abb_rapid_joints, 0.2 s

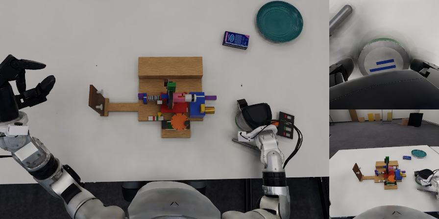R joints 2 -50 10 5 -55 -11 17, 302 -258 9, 1 -1 -100, 90 44 0, 86, tips -24 31 118, -27 132 119, -53 46 56. L joints -21 47 32 -4 -7 11 -21, 318 262 390, 59 -79 -16, 47 18 87, 23, tips 7 68 123, 12 106 121, 51 52 62. Camera 147 23 832, 22 1 -98, 3 -100 0
T_ROB_R: MoveAbsJ [1.8,-50.4,9.9,5.4,-54.6,-10.6,17.0], vmax, fine, tool0;
T_ROB_R: g_MoveTo 85.7;
T_ROB_R: Set_thumb [-23.6,30.8,118.4];
T_ROB_R: Set_index [-26.8,131.8,118.9];
T_ROB_R: Set_middle [-52.6,46.4,55.8];
T_ROB_L: MoveAbsJ [-21.4,47.2,32.0,-3.6,-6.5,10.6,-20.7], vmax, fine, tool0;
T_ROB_L: g_MoveTo 23.1;
T_ROB_L: Set_thumb [7.1,67.7,123.4];
T_ROB_L: Set_index [12.5,106.1,121.4];
T_ROB_L: Set_middle [50.8,52.1,61.7];

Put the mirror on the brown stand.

T_ROB_R: MoveAbsJ [1.7,-50.3,10.1,5.3,-54.5,-10.6,16.9], vmax, fine, tool0;
T_ROB_R: g_MoveTo 92.2;
T_ROB_R: Set_thumb [-23.4,31.7,118.6];
T_ROB_R: Set_index [-26.6,131.0,119.1];
T_ROB_L: g_MoveTo 29.0;
T_ROB_L: Set_thumb [6.9,68.5,123.2];
T_ROB_L: Set_index [12.3,105.4,121.2];
